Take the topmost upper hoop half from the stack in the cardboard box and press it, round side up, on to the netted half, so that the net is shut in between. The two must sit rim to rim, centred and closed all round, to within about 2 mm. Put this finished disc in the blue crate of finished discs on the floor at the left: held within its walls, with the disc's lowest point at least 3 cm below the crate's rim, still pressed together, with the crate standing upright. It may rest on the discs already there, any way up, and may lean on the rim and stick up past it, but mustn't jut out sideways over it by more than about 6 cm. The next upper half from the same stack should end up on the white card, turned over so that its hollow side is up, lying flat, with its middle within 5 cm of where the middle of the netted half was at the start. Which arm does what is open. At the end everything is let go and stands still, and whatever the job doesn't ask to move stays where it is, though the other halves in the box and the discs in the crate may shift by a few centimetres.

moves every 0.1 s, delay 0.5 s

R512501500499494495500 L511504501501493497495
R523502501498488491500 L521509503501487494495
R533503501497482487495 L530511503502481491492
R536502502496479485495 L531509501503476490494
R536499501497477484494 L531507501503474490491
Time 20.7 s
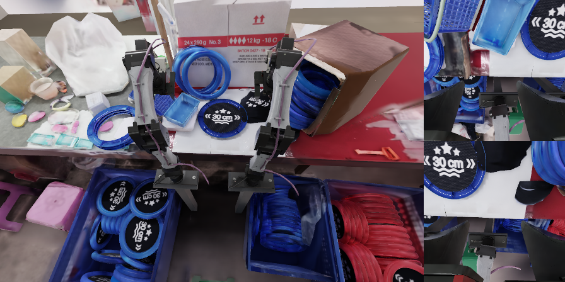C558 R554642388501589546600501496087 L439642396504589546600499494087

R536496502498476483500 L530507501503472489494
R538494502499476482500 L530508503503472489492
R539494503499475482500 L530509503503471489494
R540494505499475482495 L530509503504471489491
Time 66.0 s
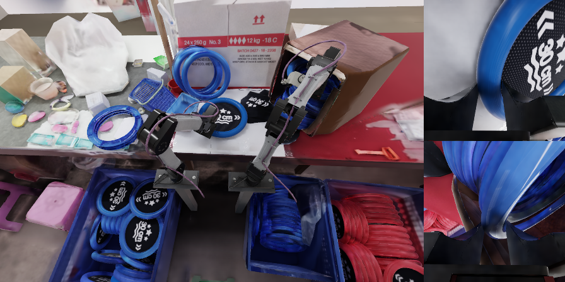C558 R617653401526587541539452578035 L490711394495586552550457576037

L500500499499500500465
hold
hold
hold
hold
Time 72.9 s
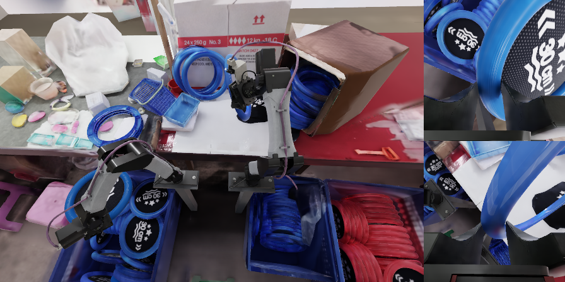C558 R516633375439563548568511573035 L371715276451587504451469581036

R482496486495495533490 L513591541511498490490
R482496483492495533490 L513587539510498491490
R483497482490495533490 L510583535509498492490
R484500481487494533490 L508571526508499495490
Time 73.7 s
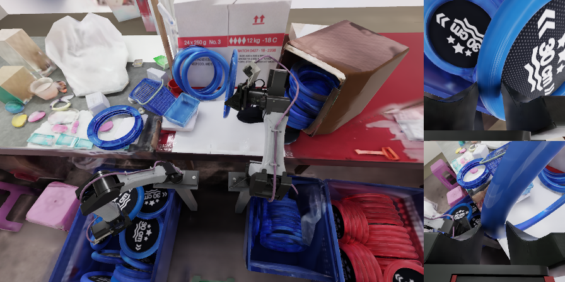C558 R509628376416514552554533578035 L368770284462592501442475578036

R493513497471496534490 L515535522508502497490
R497509503476499526490 L514523521508502498490
R501508509479501518490 L513515520508502499490
R503506509487503511490 L513510520508502499490
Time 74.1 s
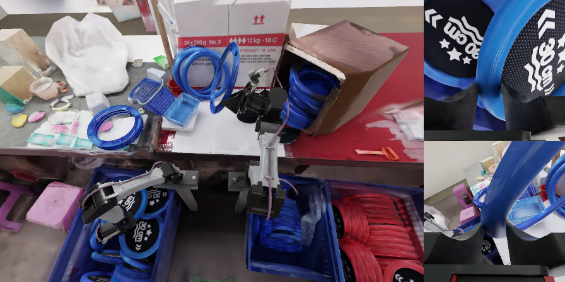C558 R504625370412484544535540584035 L367789284463593499440477576036

R502506507493503507490 L514509521508502499490
R502508506495503505490 L515510522509502498490
R502508505496502503490 L515510522509502498490
R502506504497502502490 L514508521508502498490
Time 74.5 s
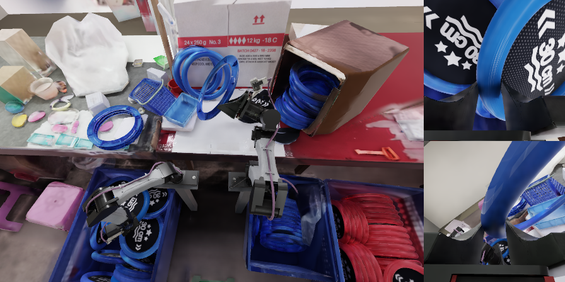C558 R502626369414474544521561577035 L367794284464593499440477576036

R501503502 L510504517507502499490
R501502501 L507501512505501499490
L506501508503501499490
L505501505
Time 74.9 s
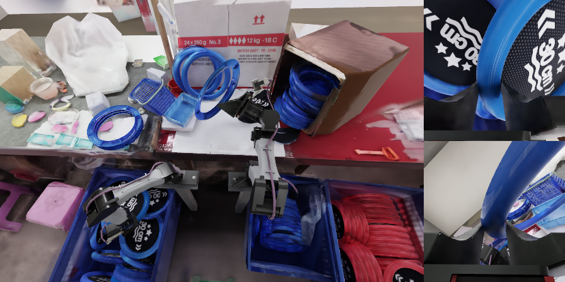C558 R503627370416472547520565574035 L368795285464593500440476576036

L504501502
L502501501
hold
hold
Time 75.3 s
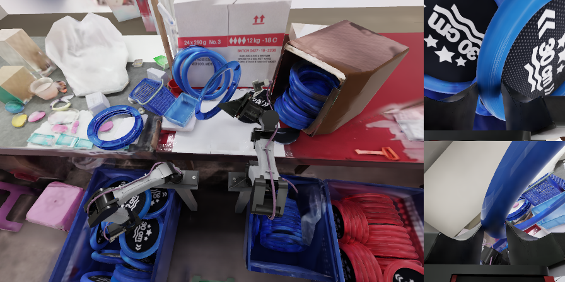C558 R503627370417472548520566573035 L369796289464593506441473576036

hold
hold
L501503500
L501506500
